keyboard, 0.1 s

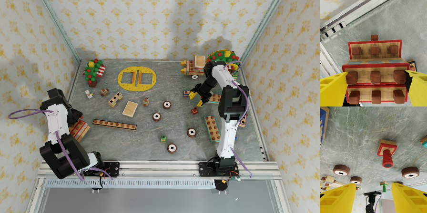R 209 861 525, -42 87 -27, 61 4 -79, 50. L -442 826 356, -22 98 5, 41 5 91, 77. Camera 954, 1 87 49, 100 -1 0

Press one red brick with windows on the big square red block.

L> d2 f5 s5 e1 x41
